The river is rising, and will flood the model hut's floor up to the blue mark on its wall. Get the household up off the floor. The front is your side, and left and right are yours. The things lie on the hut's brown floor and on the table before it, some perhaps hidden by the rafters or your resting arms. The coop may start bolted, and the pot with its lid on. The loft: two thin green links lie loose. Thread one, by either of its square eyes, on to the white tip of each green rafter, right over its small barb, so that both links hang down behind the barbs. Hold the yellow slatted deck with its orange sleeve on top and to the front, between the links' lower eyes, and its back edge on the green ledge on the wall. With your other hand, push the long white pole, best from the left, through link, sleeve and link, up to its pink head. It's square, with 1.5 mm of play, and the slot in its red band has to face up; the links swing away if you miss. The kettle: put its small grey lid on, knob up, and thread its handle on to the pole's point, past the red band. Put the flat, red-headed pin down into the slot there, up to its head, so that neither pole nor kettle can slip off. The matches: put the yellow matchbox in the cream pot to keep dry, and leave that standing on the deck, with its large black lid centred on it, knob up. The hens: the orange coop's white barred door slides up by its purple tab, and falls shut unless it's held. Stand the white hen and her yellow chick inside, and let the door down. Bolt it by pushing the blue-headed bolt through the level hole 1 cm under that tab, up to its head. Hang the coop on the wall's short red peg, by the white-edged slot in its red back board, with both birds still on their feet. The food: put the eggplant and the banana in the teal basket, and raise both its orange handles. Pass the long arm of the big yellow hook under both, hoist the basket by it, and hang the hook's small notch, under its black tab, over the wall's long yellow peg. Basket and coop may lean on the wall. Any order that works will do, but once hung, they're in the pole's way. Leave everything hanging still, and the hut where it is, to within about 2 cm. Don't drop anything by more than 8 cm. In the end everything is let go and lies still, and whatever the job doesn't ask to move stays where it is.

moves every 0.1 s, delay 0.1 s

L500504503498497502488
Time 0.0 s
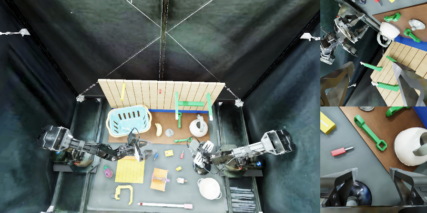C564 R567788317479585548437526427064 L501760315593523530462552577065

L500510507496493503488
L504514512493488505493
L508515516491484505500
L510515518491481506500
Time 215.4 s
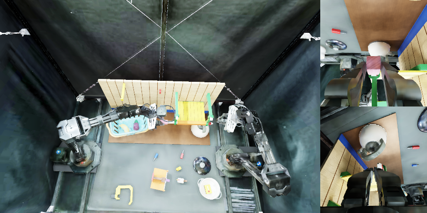C564 R592750350459590516537501593000 L515758350569573497503501600022

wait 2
R495500500
R483499501
R471500500
R470498499
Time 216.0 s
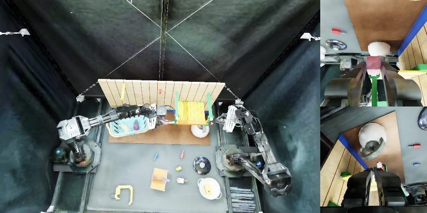C564 R589750350459590516539502592000 L515758350569573497503501600022

R482497501
R493496503
R497496503
R498496503
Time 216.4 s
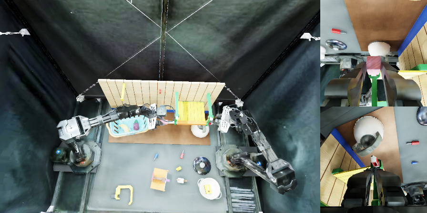C564 R583751349459590515537502593000 L515758350569573497503501600022

R498496502
R498496502
R498497502
R498498501
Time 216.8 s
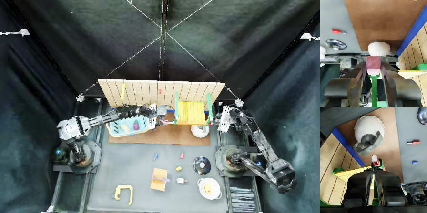C564 R583750350459590515537501593000 L515758350569573497503501600022

hold
hold
hold
hold
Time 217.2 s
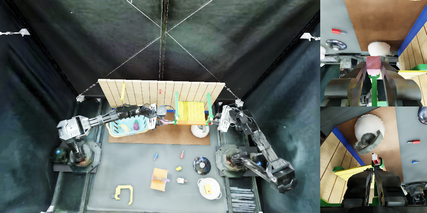C564 R583750350459590515537501593000 L515758350569573497503501600022

hold
L509500500
L517500500
L517501499
L517501497
L516501497
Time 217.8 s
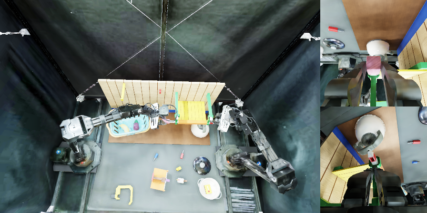C564 R583750350459590516537501593000 L519758351569573498503500600022

L516501497
L514502496
L511502497
L511501496
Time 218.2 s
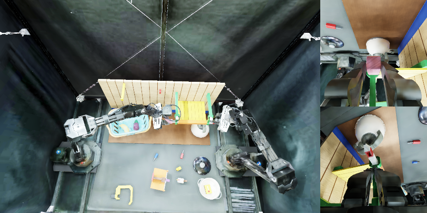C564 R583750350459590516537501593000 L523758351569572498503500600022

L511501496
L511501496
L510502496
L507501496
